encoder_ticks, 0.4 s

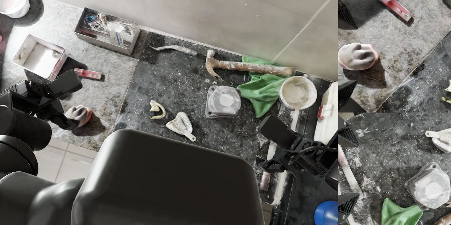R joints 88 -103 -57 -138 -57 54 1, 267 -250 134, 14 17 -98, 93 -36 7, 80. L joints 38 23 13 -134 -49 51 -78, 195 357 85, 13 -13 -98, -71 -70 -1, 86. Camera 107 1 977, 20 7 -98, 32 -95 0
3045,875,1398,473,1405,2668,2057,80,2483,2304,2199,519,1495,2625,1164,86

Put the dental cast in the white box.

3028,1060,1459,508,1669,2535,2270,100,2488,2291,2201,526,1500,2620,1176,88
